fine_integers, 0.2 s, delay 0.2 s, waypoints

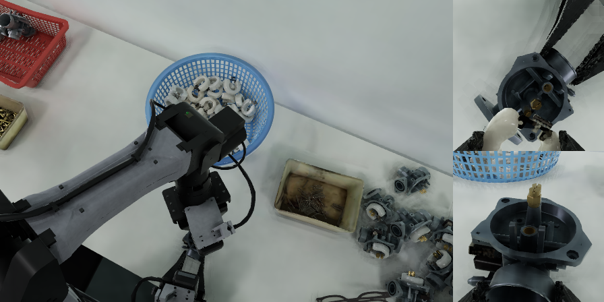R 192 94 36, 96 19 -21, 20 -98 1, 37. L 255 100 117, -29 -20 -94, -75 65 9, 40. Camera 160 -5 770, 34 18 -92, 44 -90 -1
19247,9392,3635,-23422,-2424,-18897,3681,25471,9996,11653,11841,-25270,828,3972

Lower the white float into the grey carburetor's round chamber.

19203,9451,3676,-23362,-2548,-18869,3350,25034,10112,11897,11786,-25072,625,3574
